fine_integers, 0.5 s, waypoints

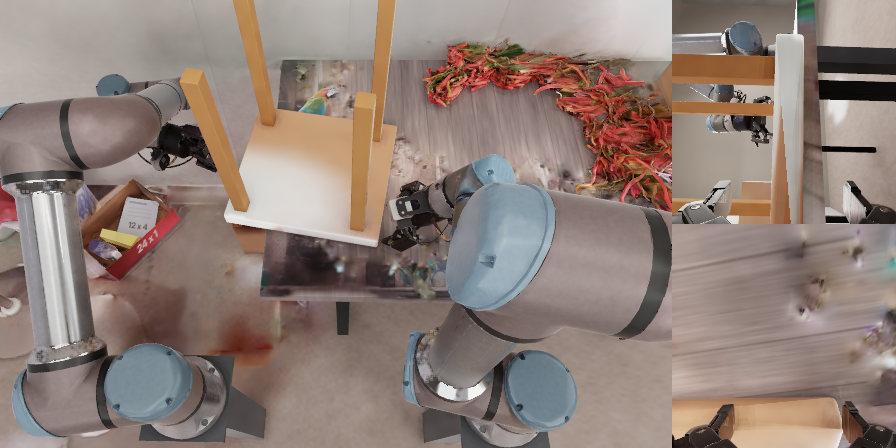R 373 -94 30, 10 55 -83, -98 17 0, 88. L 560 293 18, -34 -94 0, 0 0 -100, 88. Camera -109 -3 984, 45 2 -89, 2 -100 -1
37349,-9357,3016,-16951,20204,5240,8755,55957,29308,1819,-3582,-20298,20374,8758

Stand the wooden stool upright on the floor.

40345,-24415,19440,-16950,20217,5209,8753,55954,29307,1792,-3578,-20296,20380,8760
